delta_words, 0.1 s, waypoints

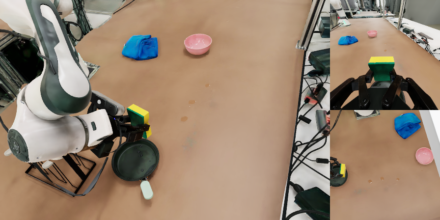R -160 584 470, 49 65 59, 78 -2 -62, 48. Camera 730, -9 75 66, 99 13 0

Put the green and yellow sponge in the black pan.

R left 24 down 16 near 51 tipaway 2 ccw 3 close 40
